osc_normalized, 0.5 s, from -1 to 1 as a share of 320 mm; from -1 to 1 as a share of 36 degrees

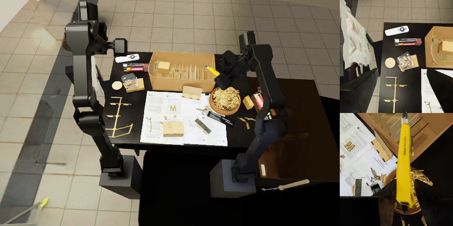R 382 -192 209, 27 27 -92, 73 -69 1, 20. L 392 303 334, 55 2 -84, 3 -100 0, 67. Camera -180 35 934, 46 1 -89, 4 -100 1

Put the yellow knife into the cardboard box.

[0.166, 0.082, -0.066, 0.001, 0.021, -0.069, 0.72, 0.000, 0.000, 0.000, 0.000, 0.000, 0.000, -0.55]
